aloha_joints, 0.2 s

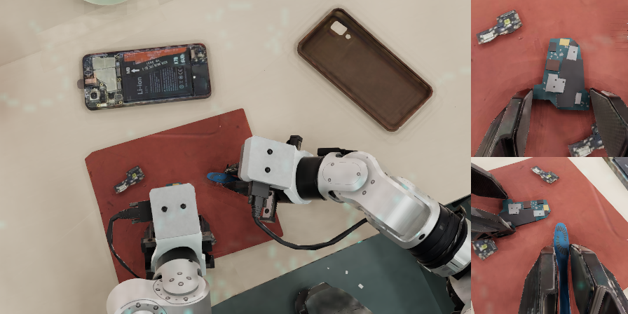R joints -28 -32 19 -23 20 52 30, 288 -27 35, 43 72 -55, 86 -52 -2, 11. L joints -31 23 -21 -27 -93 70 82, 267 53 14, 60 -16 -78, -28 -96 -1, 43. Camera 86 49 933, 24 -10 -97, -37 -93 0
[-0.539, 0.394, -0.370, -0.480, -1.618, 1.226, 1.427, 0.53, -0.491, -0.566, 0.337, -0.403, 0.342, 0.903, 0.516, 0.14]

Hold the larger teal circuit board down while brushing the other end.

[-0.588, 0.449, -0.330, -0.492, -1.720, 1.286, 1.393, 0.40, -0.491, -0.566, 0.337, -0.403, 0.342, 0.903, 0.516, 0.00]
